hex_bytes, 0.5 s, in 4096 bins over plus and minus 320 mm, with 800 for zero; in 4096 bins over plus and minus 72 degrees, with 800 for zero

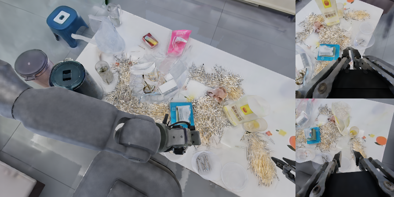R 448 530 -49, 1 91 42, 100 1 -5, 38. L 164 573 17, 63 78 2, 3 -1 -100, 10. Camera 753, 0 95 30, 100 0 0

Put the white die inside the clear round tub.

8008008008008008009247F3A2C9BF7C37AC855F78
